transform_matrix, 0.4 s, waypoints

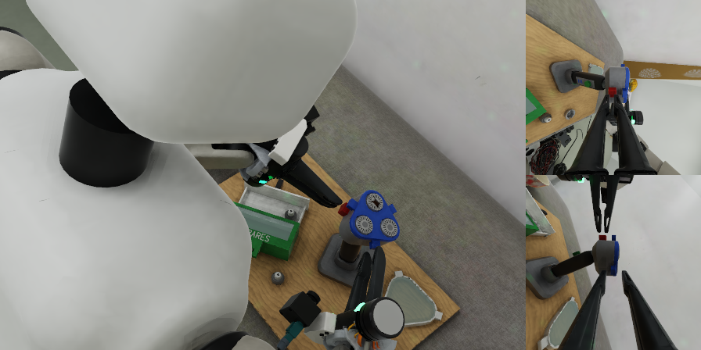R 265 -72 135, 75 66 11, 20 -38 91, 21. L 276 15 150, 40 -79 -46, 20 -42 89, 0. Camera -46 -261 819, 34 44 -83, 79 -61 0
right matrix: -0.637 0.197 0.746 0.265 0.654 -0.376 0.657 -0.072 0.409 0.906 0.111 0.135; gripper: 0.021
left matrix: 0.896 0.197 0.397 0.276 0.443 -0.417 -0.793 0.015 0.009 0.887 -0.462 0.150; gripper: 0.000

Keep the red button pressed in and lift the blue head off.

right matrix: -0.635 0.195 0.747 0.274 0.656 -0.374 0.655 -0.067 0.407 0.907 0.110 0.136; gripper: 0.020
left matrix: 0.896 0.194 0.400 0.276 0.444 -0.420 -0.792 0.014 0.014 0.887 -0.462 0.151
